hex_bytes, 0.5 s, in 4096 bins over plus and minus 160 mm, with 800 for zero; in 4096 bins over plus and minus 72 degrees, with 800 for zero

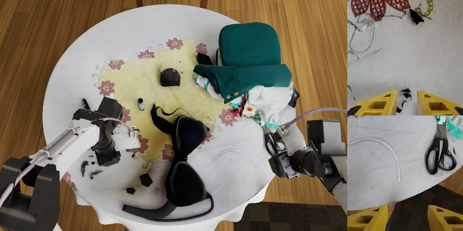R 308 751 239, -16 92 37, 92 0 39, 39. L -194 862 283, -1 100 -2, 35 -2 -93, 18. Camera 904, 1 90 45, 100 -1 0

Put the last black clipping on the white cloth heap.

80080080080080080096DA438B77EA7F880654ECEA
